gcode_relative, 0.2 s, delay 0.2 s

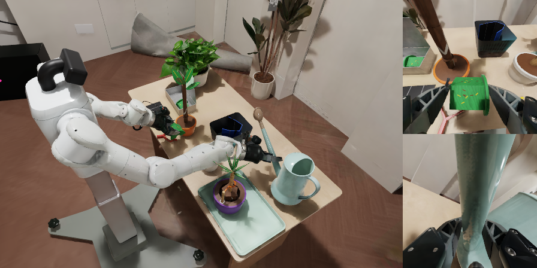R 703 -363 140, 84 -50 -23, -23 -70 68, 28. L 393 46 112, 72 -3 -70, -4 -100 0, 68. Camera 83 -829 1082, 31 59 -74, 89 -46 0

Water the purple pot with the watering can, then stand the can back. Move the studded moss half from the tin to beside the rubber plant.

T1 G91 G1 X0.0 Y0.0 Z0.0 A0.0 B0.0 C0.0 S0.0
T2 G91 G1 X-0.2 Y-17.7 Z-10.2 A0.0 B0.2 C-0.2 S56.8
